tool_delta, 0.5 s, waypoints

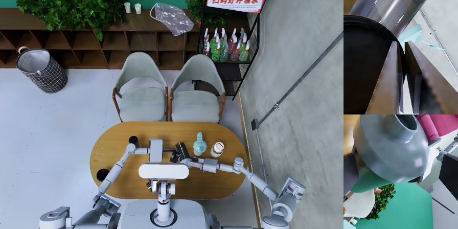R 139 1386 354, -96 18 23, -28 -81 -51, 88. L 20 1364 426, 94 31 12, 5 -49 87, 5. Camera 1526, 0 89 46, 100 0 0

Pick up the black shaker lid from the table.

R502492500499500500500 L504495508501501499495
